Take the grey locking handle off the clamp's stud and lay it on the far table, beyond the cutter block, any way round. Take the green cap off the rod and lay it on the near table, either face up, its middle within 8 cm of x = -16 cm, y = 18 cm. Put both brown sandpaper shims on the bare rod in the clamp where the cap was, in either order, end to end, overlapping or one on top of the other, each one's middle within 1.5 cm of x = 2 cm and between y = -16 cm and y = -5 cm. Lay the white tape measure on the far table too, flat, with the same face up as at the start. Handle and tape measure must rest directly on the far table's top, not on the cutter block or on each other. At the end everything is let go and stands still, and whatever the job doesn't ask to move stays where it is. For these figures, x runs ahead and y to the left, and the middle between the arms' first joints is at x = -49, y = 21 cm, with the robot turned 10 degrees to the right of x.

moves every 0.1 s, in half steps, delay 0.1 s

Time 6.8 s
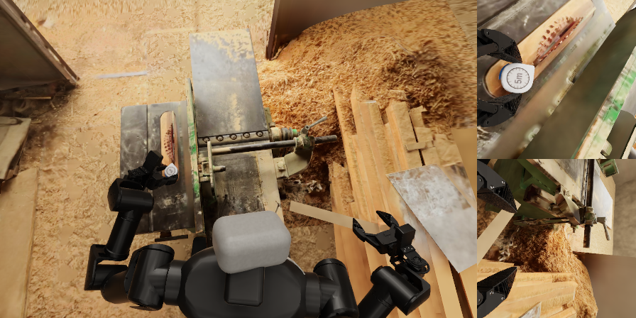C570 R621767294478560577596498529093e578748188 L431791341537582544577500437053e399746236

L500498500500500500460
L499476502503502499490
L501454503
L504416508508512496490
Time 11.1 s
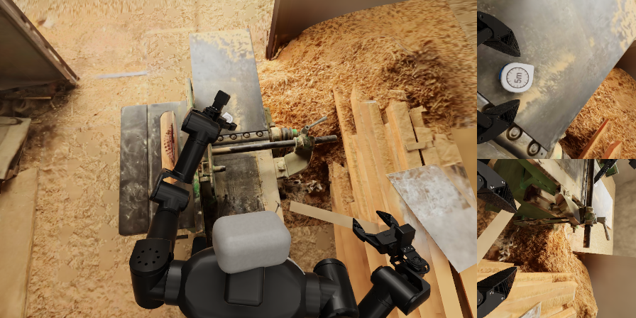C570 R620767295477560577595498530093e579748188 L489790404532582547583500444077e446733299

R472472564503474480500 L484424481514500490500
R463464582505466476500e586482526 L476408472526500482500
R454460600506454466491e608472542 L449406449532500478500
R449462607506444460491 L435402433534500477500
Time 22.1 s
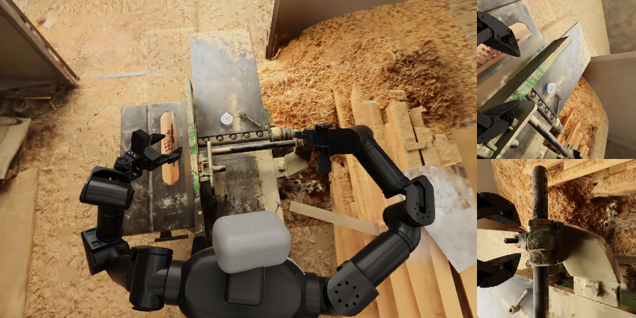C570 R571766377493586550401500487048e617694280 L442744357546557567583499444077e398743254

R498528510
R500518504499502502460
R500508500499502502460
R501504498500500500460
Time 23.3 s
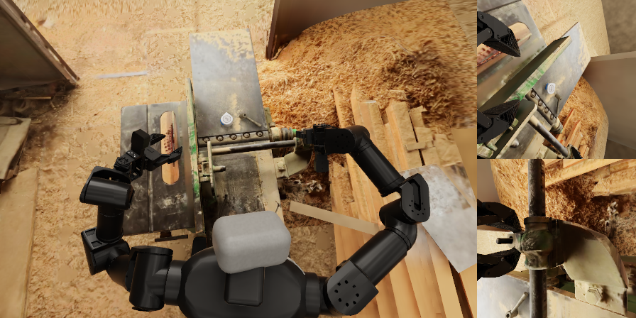C570 R571770379494586550401500488031e615696281 L442744357546557567583499444077e398743254

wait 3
R500482500
R500462500
R499438502
R501424509
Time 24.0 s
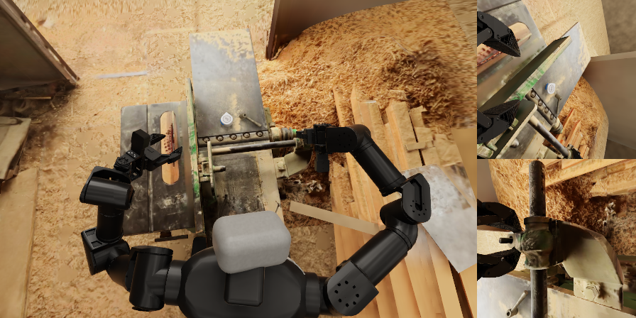C570 R571767378494587549401500488031e615695281 L442744357546557567583499444077e398743254

R490424503
R479434492
R452460469
R431480455
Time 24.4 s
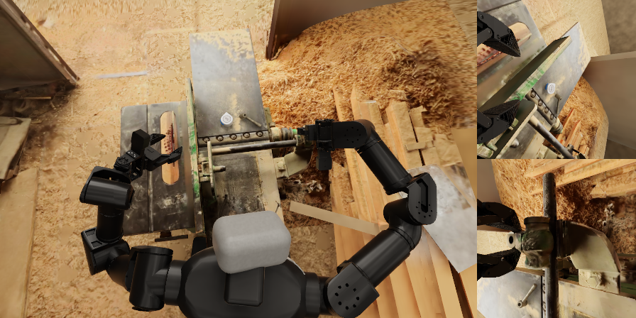C570 R569756375494587549401500489031e616692281 L442744357546557567583499444077e398743254

R410504437
R402520425e500546494
R396532418e492556499
R393538420
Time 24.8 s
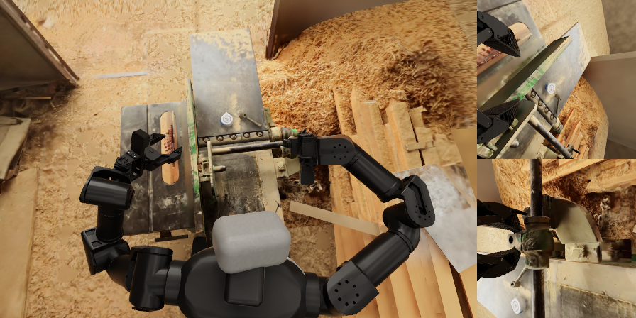C570 R552759362495587550401501489031e617697279 L442744357546557567583499444077e398743254

R391540421501498503490
R396544423
R397552421499498502490
R401554422
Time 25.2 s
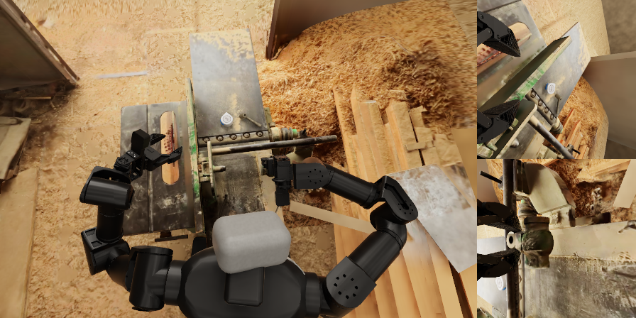C570 R532769346495587550400500490031e612708281 L442744357546557567583499444077e398743254

R411554430e447572510
R421554438502498501490e447570506
R441550457
R456546469
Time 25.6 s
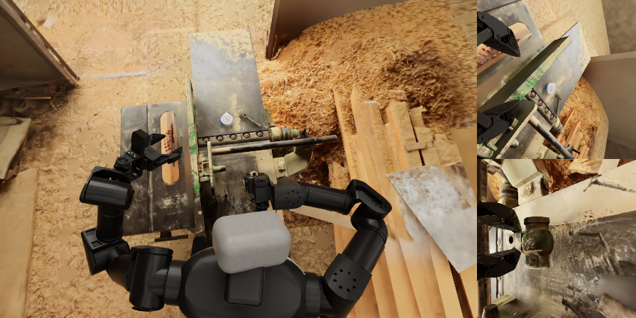C570 R517780332495587550401500490031e603720283 L442744357546557567583499444077e398743254

R477536487
R487528495
R494520504
R495518507
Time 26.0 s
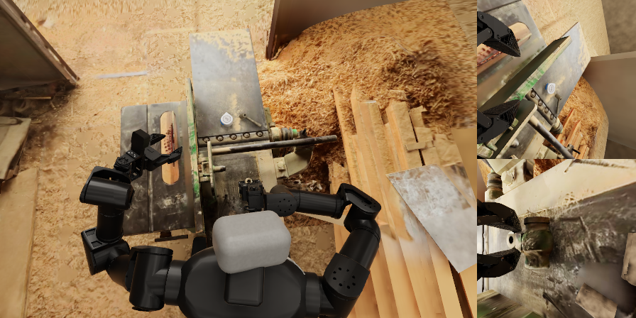C570 R513789329495587549401500490031e599726282 L442744357546557567583499444077e398743254

R495506507502502501518
R495496507502502501518
R496494505502500501516e499490508
R498496506502500501507e502490507
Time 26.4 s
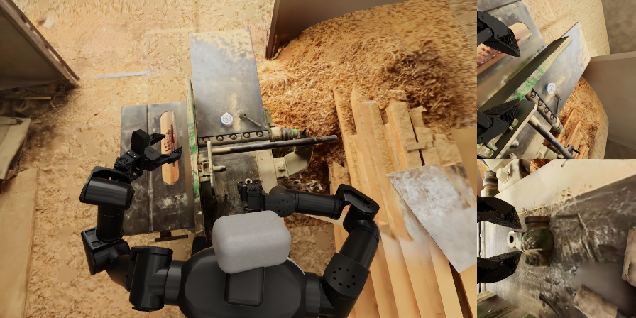C570 R512790329495587549400500490043e599727282 L442744357546557567583499444077e398743254

R498496506
R498496506
R498494506
R498494506
R498494506
R498494506
R498494506
R499496504
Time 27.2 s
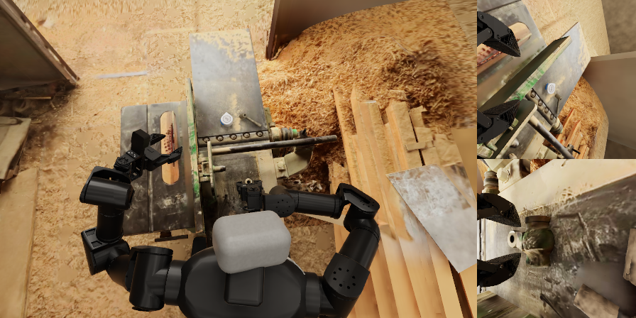C570 R512790329495587550400500490047e599726282 L442744357546557567583499444077e398743254

hold
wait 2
R500478496
R500456489
R494444476482490502500
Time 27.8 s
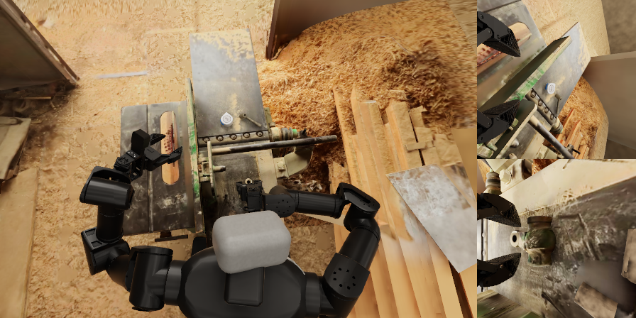C570 R512788328495587550400500490047e599724283 L442744357546557567583499444077e398743254

R489442466465478502500
R480446463451486499500
R468462448440498495500
R458480440436512495500
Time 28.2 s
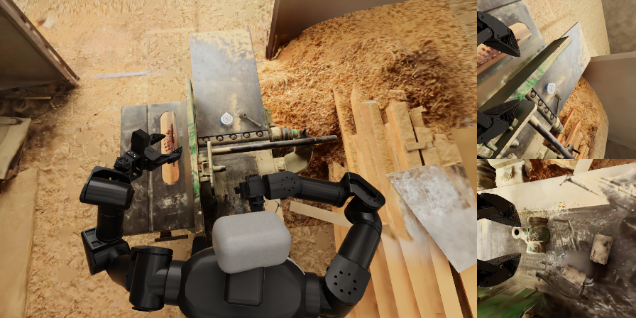C570 R509778317492598520402496481047e596717289 L442744357546557567583499444077e398743254

R462494443439526492500e439476537
R465508446443538494500e454484526
R469516450449542494500
R476524457459540495500
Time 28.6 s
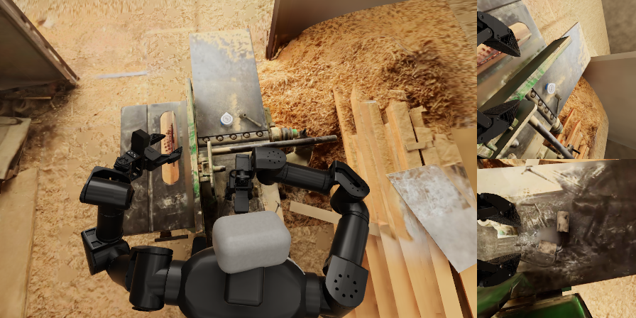C570 R501777305494597477400495504047e586714296 L442744357546557567583499444077e398743254

R479526460468536499500
R485522473480528503500e507498498
R491520484487520501500e512486502
R505510498494508498500
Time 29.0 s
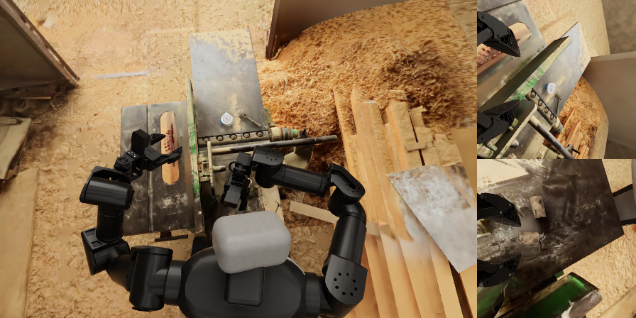C570 R496781298487591460404498528047e585717295 L442744357546557567583499444077e398743254

R503504499
hold
hold
hold
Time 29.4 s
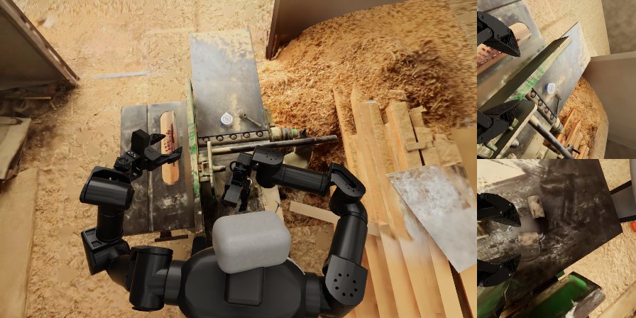C570 R496782298486590459405499530047e585716295 L442744357546557567583499444077e398743254

R499518491512498496500
R498532482522494493500
R497534473519492494500
R497532480512496496500
R497532484505498498500
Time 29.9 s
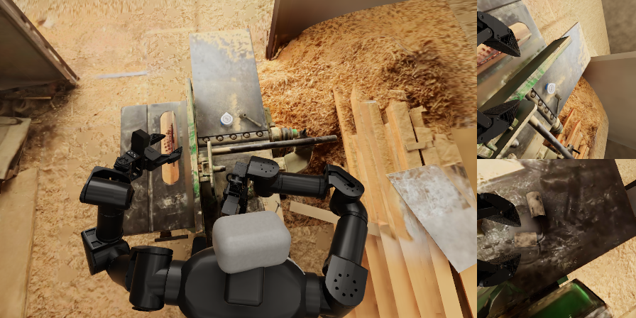C570 R496788295490595470404499528047e585716295 L442744357546557567583499444077e398743254

R497532484e496504500
R498520489500498500460e497498503
R501506496500500500460
R500500500500500500461
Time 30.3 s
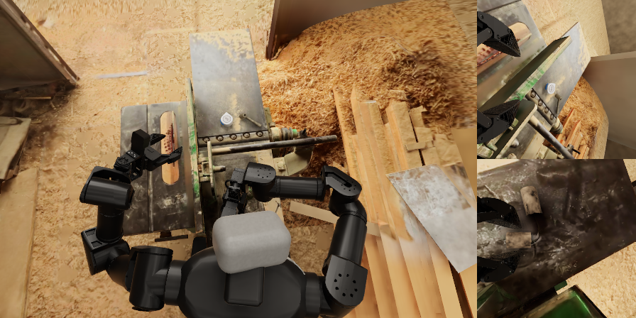C570 R495792293491595471404499527037e584717295 L442744357546557567583499444077e398743254

R500502500500500500467
R500502500500500500467
R500502500501500498467
R507480505501502498490
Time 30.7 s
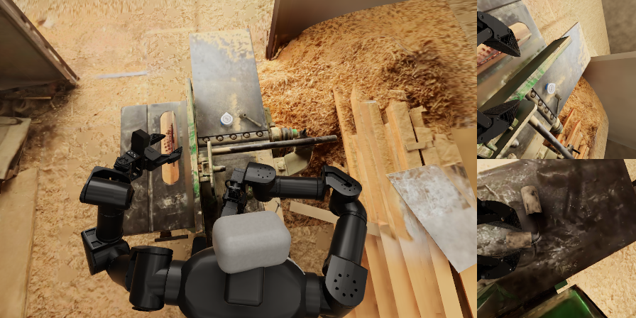C570 R495792293491595471404499527034e585716295 L442744357546557567583499444077e398743254

R512460509500506500490
R534438536502516501490
R556428557502522501490
R579430581502530501490
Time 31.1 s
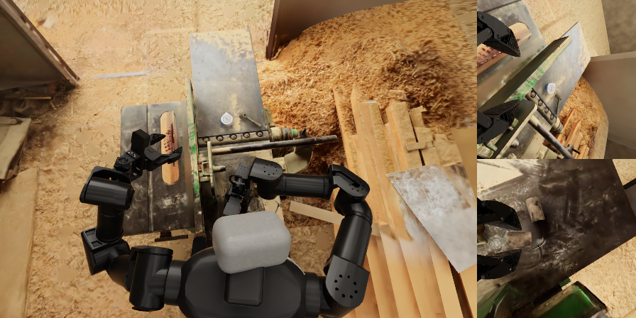C570 R500784297490595471406500534034e590713294 L442744357546557567583499444077e398743254

R590438589502536501490
R599448595503542499490
R598454597503544499490
R602460598503546499490
